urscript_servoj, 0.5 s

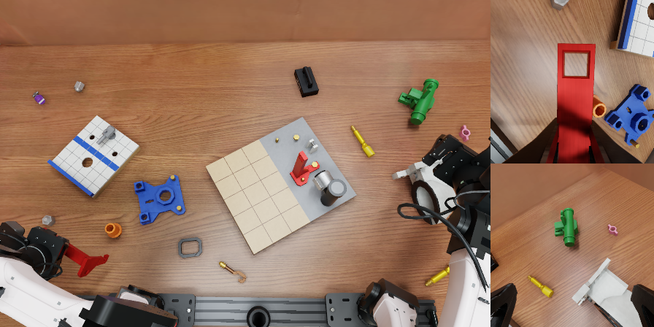R joints -29 54 51 -32 -5 12, 283 -385 262, 76 -32 -57, -51 -84 -20, 94. L joints 70 67 51 -64 21 3, 127 419 140, 38 2 -92, 83 -44 34, 22. Camera 25 33 888, 36 0 -93, 0 -100 0
servoj([-0.5090, 0.9364, 0.8841, -0.5540, -0.0950, 0.2008]) # right
rq_move(0) # right
servoj([1.2254, 1.1686, 0.8836, -1.1200, 0.3589, 0.0505]) # left
rq_move(195) # left

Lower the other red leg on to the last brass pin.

servoj([-0.6116, 0.7127, 0.7886, -0.6600, -0.5382, 0.0304]) # right
rq_move(25) # right
servoj([1.1003, 0.9658, 0.8496, -1.2087, 0.4392, 0.2867]) # left
rq_move(255) # left
